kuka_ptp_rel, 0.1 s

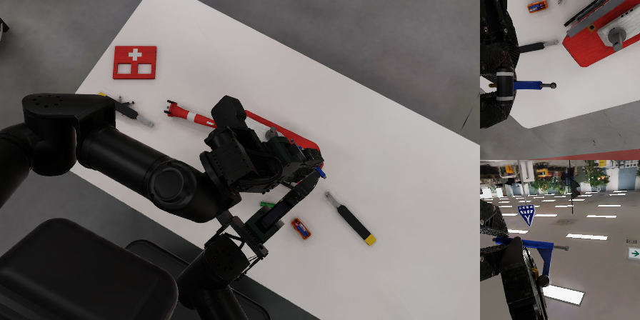R joints -5 -13 61 -94 37 75 -69, 422 -149 297, 87 -31 38, -38 8 92, 10. L joints -50 16 -77 -118 132 -58 68, 433 -135 309, 44 -45 -78, 72 -34 61, 10. Camera 168 -121 1179, 23 13 -97, 49 -87 0

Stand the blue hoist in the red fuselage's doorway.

R: GRIP(23.4)
L: GRIP(0.0)
